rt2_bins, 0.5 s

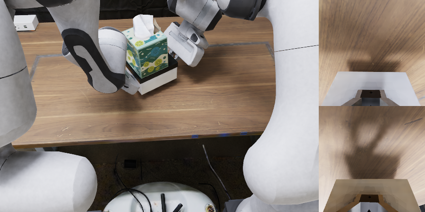R 596 -70 78, -30 56 -77, -88 -47 1, 0. L 509 89 80, 29 -54 -79, 89 47 1, 0. Camera -192 30 745, 64 -4 -76, -8 -100 -1

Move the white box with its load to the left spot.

0 124 156 128 127 127 109 255 130 164 127 129 128 109 255
